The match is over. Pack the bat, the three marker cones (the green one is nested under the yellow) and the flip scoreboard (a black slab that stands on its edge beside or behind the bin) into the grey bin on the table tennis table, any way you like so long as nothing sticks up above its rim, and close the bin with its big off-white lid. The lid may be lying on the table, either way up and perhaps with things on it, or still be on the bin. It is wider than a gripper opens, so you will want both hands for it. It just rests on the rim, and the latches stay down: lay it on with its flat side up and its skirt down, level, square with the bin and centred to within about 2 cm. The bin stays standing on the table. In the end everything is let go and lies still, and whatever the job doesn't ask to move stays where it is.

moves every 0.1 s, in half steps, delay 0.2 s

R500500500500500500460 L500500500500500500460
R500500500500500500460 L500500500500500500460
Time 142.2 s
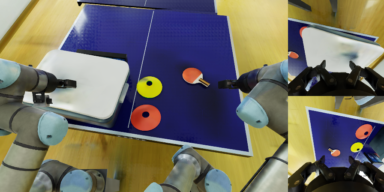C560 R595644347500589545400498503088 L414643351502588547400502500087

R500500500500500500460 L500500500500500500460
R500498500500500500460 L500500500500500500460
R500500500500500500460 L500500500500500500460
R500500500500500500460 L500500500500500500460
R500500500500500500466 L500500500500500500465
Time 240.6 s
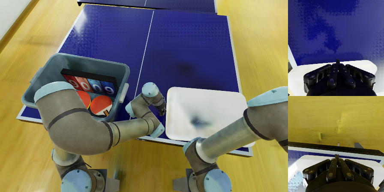C560 R671734344466593516487513402001 L536734360534594508512487598000

R492500502 L506494499
R492500502 L508494498
R492502502 L508494498
R492502502 L508494498
R492502502 L506494499
R492502500 L506494501
R492502500 L506494501
R492502500 L506494499
R494500501 L508494498
R494500501 L508494498
R490492502 L504484501
R488484501 L502474502
R484472501 L498464502
R484470503 L498462502
R482468504 L497460505
R482470504 L499462504
R482468504 L497462505
R482468504 L497462503
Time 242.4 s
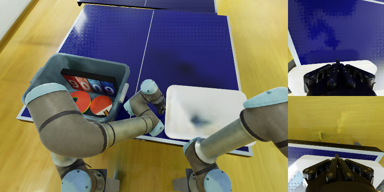C560 R669727344466593516487513402001 L534727361534594508512487598000

R480468504 L495460503
R480468504 L497460503
R480470504 L495460505
R480470504 L497460505
R480470504 L495462505
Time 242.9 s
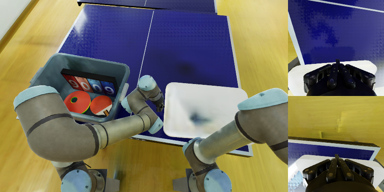C560 R666720344466593516487513402001 L531721362534594508512487598000

R482470504 L497464503500502498500
R480470504500502502500 L495464503
R478470505 L493462504
R477470505 L491462504
R477472505 L491462504502502498500
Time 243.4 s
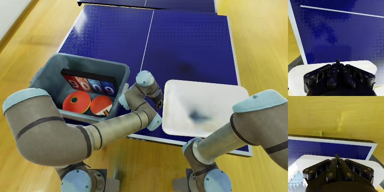C560 R663713345466593517486513402001 L529714363534594508513487598000

R478470505 L493464504
R477470505 L491462504
R477470505 L491464504
R478472505 L493464504
R478472505 L493466504
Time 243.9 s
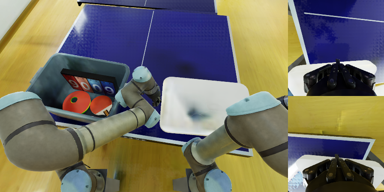C560 R659707345466593517486513402001 L525707364534594508513487598000

R477472505 L489466504
R473472506 L487466505499502496500
R473472506 L487466505
R474474503 L487466505
R475472505500502502500 L487464505
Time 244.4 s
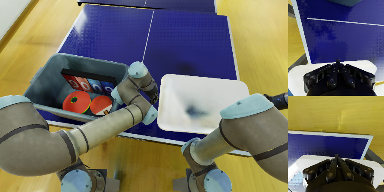C560 R656701346466593517486513402001 L521701365535593507513487598000

R475472505 L487464505502502498500
R475472505 L489466504
R472476504 L486470503
R472476504 L484470503
R471476506 L482470504
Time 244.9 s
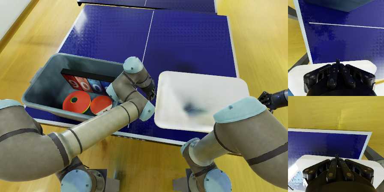C560 R651695347466592517485513402001 L517695367535593508514487598000

R471476506 L483468506
R471476506 L483470506
R470476504 L483470506500502498500
R470476504 L482470504
R470476504 L484470503
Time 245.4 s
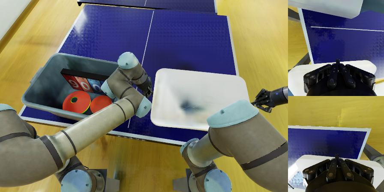C560 R646690347466592517485513402001 L512690368535593507514487598000

R471478506 L482472504
R469478507 L481474506
R467480507500502502500 L479474507502502498500
R466478505 L478474505
R466480505 L480474504
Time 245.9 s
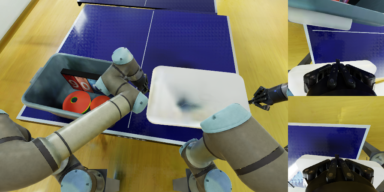C560 R641685348466592517485513402001 L506686369535593507514487598000

R466480503 L478474505
R466480505 L481472506
R468482505 L480474504500502498500
R468482505 L480476504
R466484505 L478478505
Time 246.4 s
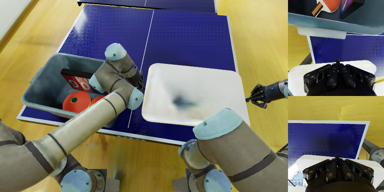C560 R635681349466592518484513402001 L501681371535593507515487598000

R464482506 L477478505
R464484506 L477478505
R464484506 L477478505
R464484506 L477478505500502498500
R464484506500502502500 L477478505
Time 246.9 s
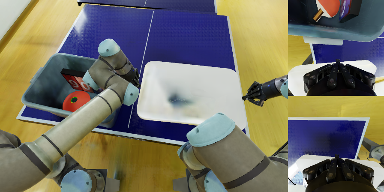C560 R628677350466592518484513402001 L494678372535593507515487598000

R464484504 L478478505
R464486504 L477480505
R464488504 L477480505502502498500
R462488506 L475482505
R462488506 L475482505
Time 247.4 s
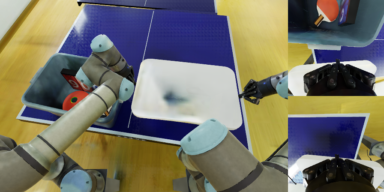C560 R622674351466592518483513402001 L488674373535593506516487598000

R462488504 L475482505
R462490504 L475482505
R462490504 L475482505
R464490506 L477482505
R464490504 L477482505500502500500
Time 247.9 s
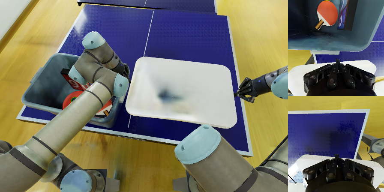C560 R615671352466592518483513402001 L481672375535593507516487598000

R462490504 L475484505
R460490504500502500500 L473486506
R460490504 L473488506
R462492504 L474486503
R462492504 L474484503502502498500
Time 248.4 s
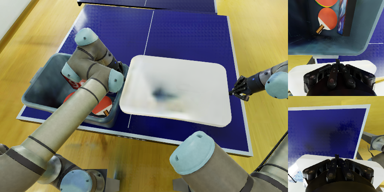C560 R608669353467593518482513402001 L474670377534594506517487598000

R462492504 L474484503
R464492506 L477484505
R474494503 L488488503
R476496503 L488490503
R476496503 L488492503
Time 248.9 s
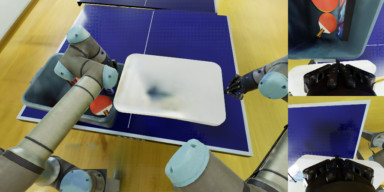C560 R601667354467593518482513402001 L468667378535594507517487598000

R470496502 L482490504
R472496504 L486492503500502498500
R474496503 L488492503
R476496503 L490494502
R478496503 L490492502
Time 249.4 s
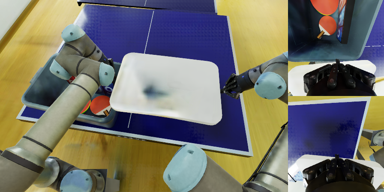C560 R597666354467593518482513402001 L464667378535594506517487598000

R480498502 L492494502
R480498502 L494494501
R482498502 L496494501
R484498501 L496494501
R484498501 L498494500
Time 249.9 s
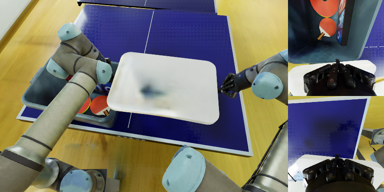C560 R594666354467593518482513402001 L460666379535594506517487598000

R484498501 L498494500
R486498503 L498494500
R486498503 L500494500
R488498503 L500496500
R488498501 L500494500
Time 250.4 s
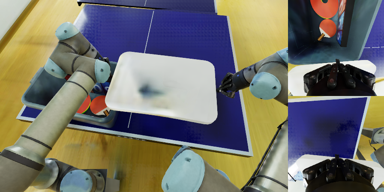C560 R592665355467593518482513402001 L459666379535594506517487598000

R488498501 L500494502
R488498501 L500494502
R488500501 L500496500
R488498501 L500496500
R488498503 L500496500
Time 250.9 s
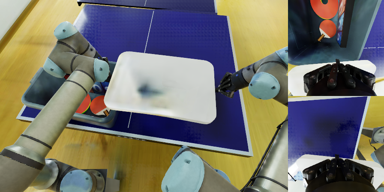C560 R591665355467593518482513402001 L458665380535594506517487598000

R488498503500502502500 L500494500
R488498503 L500494500
R488498501 L502494500
R490500500 L504496499
R492500502 L506496499
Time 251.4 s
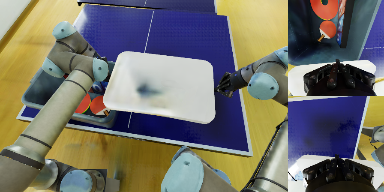C560 R590665355467593519481513403001 L456665380535594506517487598000

R492500502 L506496499
R492500502 L506496499
R494500499 L506496499
R494500499 L506496499
R494500499 L506496499
R494500501 L506496499
R494500501 L506496499
R494500501 L506496499
R494500501 L506496499
R494500501 L506496499
R494500501 L506496499
R484498501 L498494500
R476496503 L488494503
R466496503 L478492505500502498500
R462496504 L475494505
R460496504 L473492506
R462496504 L475494505
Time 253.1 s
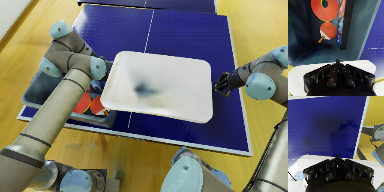C560 R586664355467593519481513403001 L452665381535594506518487598000

R462496504 L475492505502502498500
R462496504 L474494503
R460496504 L472494504
R462498504 L475494505
R460498504 L473494506
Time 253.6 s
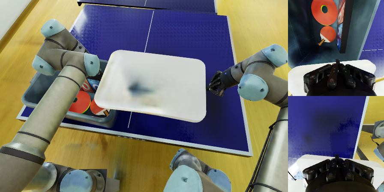C560 R578663356467593519481513403001 L445664382535593506518486597000

R462498504 L473494506
R460496503 L472494504
R464496504502502502500 L477494505
R464498504 L477494505
R464498504 L477494505502502498500
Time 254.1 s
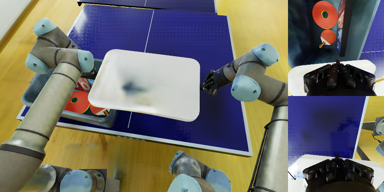C560 R571663357467593519481513403001 L438663383535593506518486597000

R460498503 L473494506
R460498503 L473496506
R460498503 L473496506
R462498504 L474496503
R462498504 L474494503
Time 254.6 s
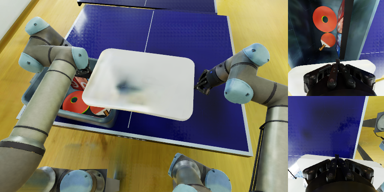C560 R564663358467592520480514403001 L431663385535593507519486597000

R464500504 L477496505
R464500502 L477496505
R464500502 L477496505
R462500504 L475496505500502498500
R462500504 L475496505
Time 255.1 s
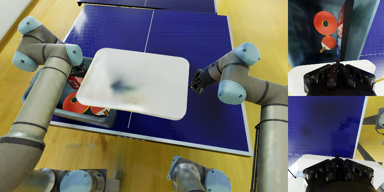C560 R557662358467592520480514403001 L424663386535593507519486597000

R460500504 L473498506
R462500502 L472498504
R460500503502500502500 L473498506502502498500
R464500502 L477496505
R464500504 L477496505
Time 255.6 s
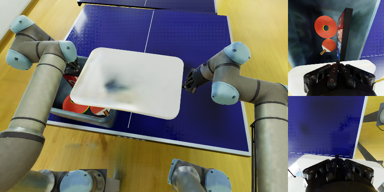C560 R549662359467592520480514403001 L416663387536593507519486597000

R464500504 L477496505
R462500504 L475498505
R462500502 L475498505
R462500502 L474498503
R462498504500500500500 L475498505
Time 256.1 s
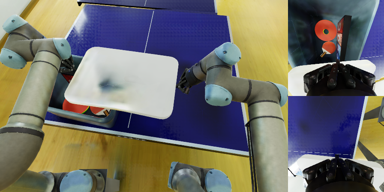C560 R542663360467592521480515403001 L409663388536593507520485597000

R462498504 L475498505
R464498504 L477498505
R464500504 L477498505502502498500
R462500504 L475498505
R460498504 L475498505
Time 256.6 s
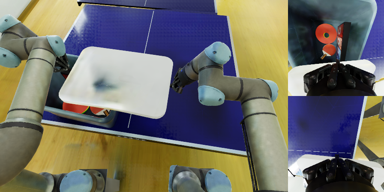C560 R535663360468592521479515403001 L402663389536593507520485597000

R460498503 L474498503
R462498504500502502500 L475498505
R462498502 L475498505
R462498504 L475498505
R464498504 L476498503500502498500
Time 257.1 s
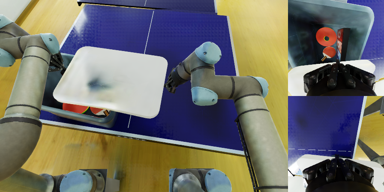C560 R528663361468592521478514404001 L395663390536593507520485597000

R462498504 L477498505
R462498504 L475500505
R460498503 L475500505
R462500502 L474500503
R462500502 L475498505
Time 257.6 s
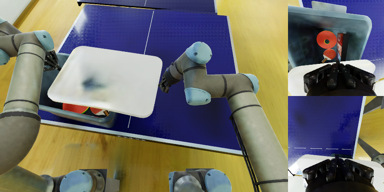C560 R520664362468592521478514404001 L388664391536593507521485597000

R460498504 L472500504
R460498504 L473500506
R462498504 L476500503
R464500502 L477500505
R462498504 L476500503500502498500
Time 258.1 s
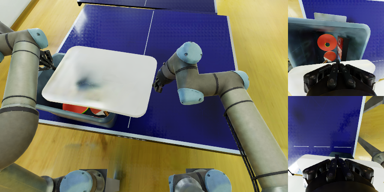C560 R513664362468592521478514404001 L380664393536593507521485597000

R460498503 L475500505
R460498504 L472500504
R460498503 L473500506
R460498503 L472500504
R462498502500500502500 L475500505
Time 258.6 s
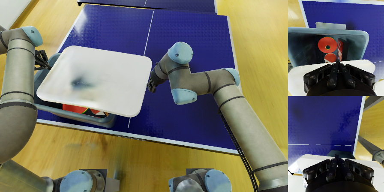C560 R507665363468592521478514404001 L374665393536593507521485596000

R464498504 L476500503
R464500504 L477500505
R462500502 L474500503500502500500
R460500503 L475500505
R460498503502500500500 L472502504
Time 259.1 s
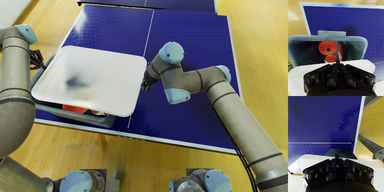C560 R499665364468592521477514404001 L366665395536593507522485596000

R460498503 L475502505
R460498503 L472502504
R462498504 L475500505
R464498504 L476500503
R464498502 L477500505
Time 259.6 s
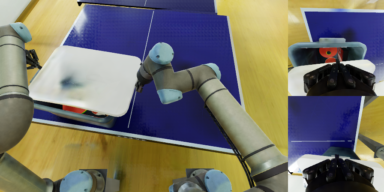C560 R491666364469593522477515404001 L359666396536593507522485596000

R462498502 L474500503500502498500
R460498503500500502500 L473500506
R460500503 L472502504
R460500503 L474502503
R462498502 L474502503
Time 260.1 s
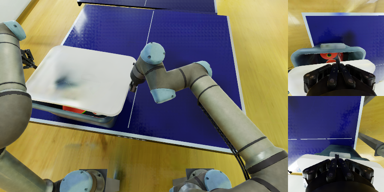C560 R484666365469593522477515404001 L352666397536593506523485596000

R464498502 L477500505
R465498501 L478500505
R474498502 L486500503
R480504502 L494506501
R486510501 L498512500
